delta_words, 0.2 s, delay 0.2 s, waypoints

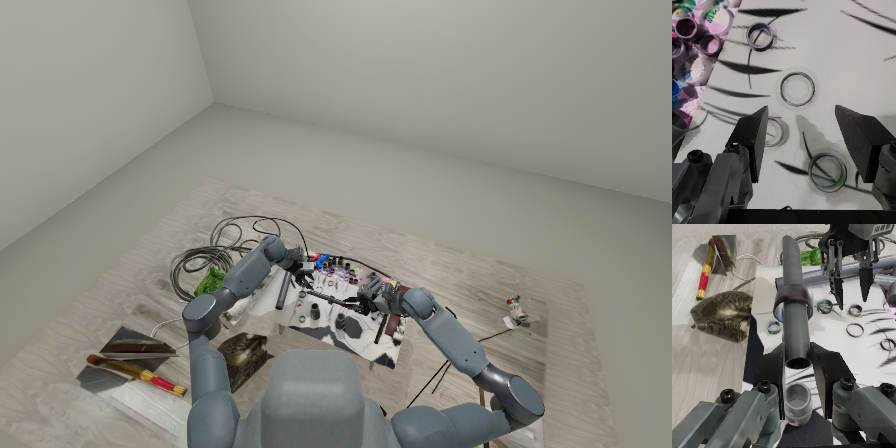R 65 1043 551, -77 57 28, 34 1 94, 19. L -66 1183 718, 50 86 0, 0 0 -100, 48. Camera 1243, 2 74 68, 100 -3 0

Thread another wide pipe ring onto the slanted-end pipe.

R right 0 tipaway 0 close 19 L right 21 down 39 away 1 tipaway 0 open 1
